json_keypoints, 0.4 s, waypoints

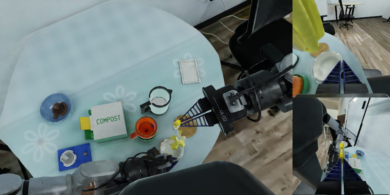R 263 -109 361, -13 97 -21, 98 16 14, 7. L 198 -118 53, 6 -89 -46, -100 -7 0, 9. Camera 148 7 867, 37 -9 -92, -23 -97 0
{"right": {"points": [277.7, -225.6, 386.6, 249.5, -111.4, 359.5, 275.7, -107.2, 363.1]}, "left": {"points": [190.7, -12.2, 107.8, 183.6, -119.4, 52.6, 212.3, -117.4, 52.6]}}

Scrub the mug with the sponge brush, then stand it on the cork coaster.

{"right": {"points": [307.7, -242.6, 416.3, 272.2, -139.9, 364.5, 290.0, -132.8, 370.2]}, "left": {"points": [189.1, -12.9, 108.8, 187.3, -119.3, 52.4, 207.2, -117.8, 52.5]}}
